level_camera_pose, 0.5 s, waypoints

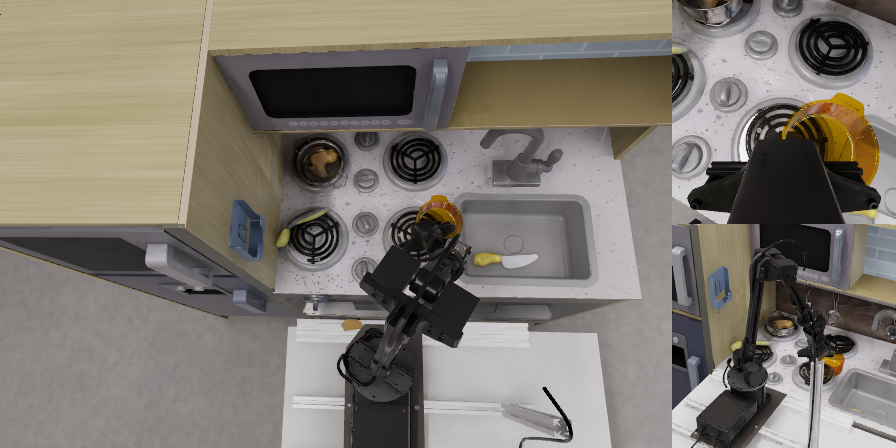R 75 850 241, -22 82 53, 91 -3 42, 6. Camera 922, -9 95 29, 100 9 0
R519712310478582553591497542006

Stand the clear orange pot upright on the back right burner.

R513712336476581553588496547000
